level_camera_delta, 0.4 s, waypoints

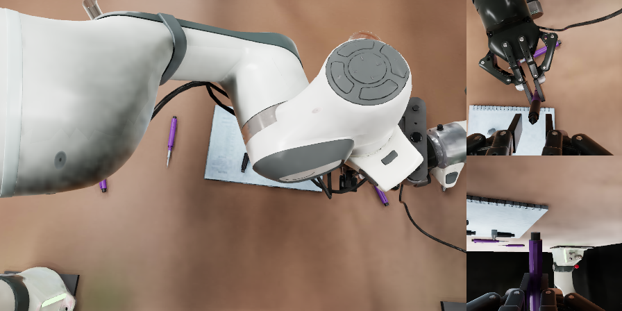R 262 640 189, -93 30 -20, 21 0 -98, 14. L 225 554 180, 30 95 6, -12 10 -99, 29. Camera 748, 0 94 33, 100 0 0

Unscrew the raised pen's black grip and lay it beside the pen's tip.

R499500499500500500486 L508520502501500500499
